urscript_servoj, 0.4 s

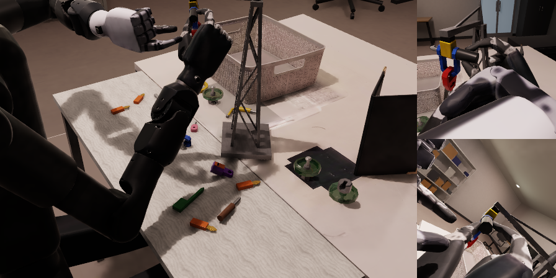R joints -35 1 14 -3 -17 -4 -13, 460 49 348, 27 92 27, 60 -38 70, 16, tips 6 98 169, 8 138 178, -12 101 122, -23 102 121, -37 101 123. L joints -72 53 -67 -41 103 -4 -11, 405 29 324, 95 -24 -22, -24 -97 1, 43, tips 29 103 164, 31 168 168, 30 111 106, 50 114 101, 65 118 97. Camera 47 -779 683, 39 72 -58, 88 -48 -1
servoj([-0.6133, 0.0234, 0.2511, -0.0534, -0.2990, -0.0762, -0.2320]) # right
rq_move(211) # right
set_thumb([0.006, 0.098, 0.169]) # right
set_index([0.008, 0.138, 0.178]) # right
set_middle([-0.012, 0.101, 0.122]) # right
set_ring([-0.023, 0.102, 0.121]) # right
set_little([-0.037, 0.101, 0.123]) # right
servoj([-1.2611, 0.9200, -1.1638, -0.7182, 1.8052, -0.0649, -0.1921]) # left
rq_move(141) # left
set_thumb([0.029, 0.103, 0.164]) # left
set_index([0.031, 0.168, 0.168]) # left
set_middle([0.030, 0.111, 0.106]) # left
set_ring([0.050, 0.114, 0.101]) # left
set_little([0.065, 0.118, 0.097]) # left

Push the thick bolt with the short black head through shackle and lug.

servoj([-0.5911, 0.0359, 0.2673, -0.0711, -0.3263, -0.0662, -0.2493]) # right
rq_move(255) # right
set_thumb([0.006, 0.097, 0.169]) # right
rq_move(125) # left
